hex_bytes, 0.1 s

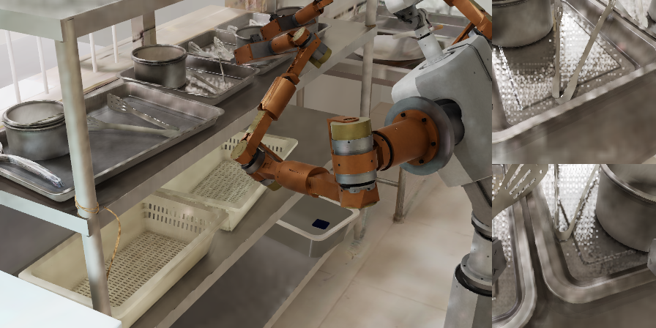R 68 639 2111, -56 56 61, 73 0 68, 69. L 4 627 1879, -48 46 75, 85 1 53, 84. Base. Camera 771, 0 46 89, 100 0 0

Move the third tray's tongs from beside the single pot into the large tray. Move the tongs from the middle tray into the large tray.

8008008008008008002EF80080080080080080000E83B80E800
